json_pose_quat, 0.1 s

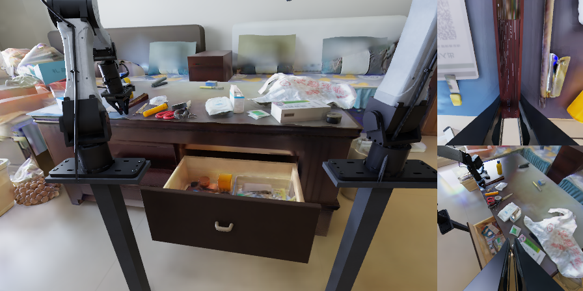R 316 -152 890, 45 60 -67, 81 -59 1, 9. L 430 453 531, 16 -2 -99, -3 -100 2, 21. Camera -408 1 801, 89 7 -45, 6 -100 -3
{"right": {"position": [0.316, -0.152, 0.890], "rotation": [0.181, -0.813, -0.415, -0.366], "gripper": 0.009}, "left": {"position": [0.430, 0.453, 0.531], "rotation": [0.010, 0.997, -0.013, 0.080], "gripper": 0.021}}

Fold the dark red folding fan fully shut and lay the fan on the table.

{"right": {"rotation": [0.180, -0.813, -0.415, -0.366]}, "left": {"position": [0.432, 0.453, 0.532], "rotation": [0.007, 0.996, -0.011, 0.083], "gripper": 0.010}}
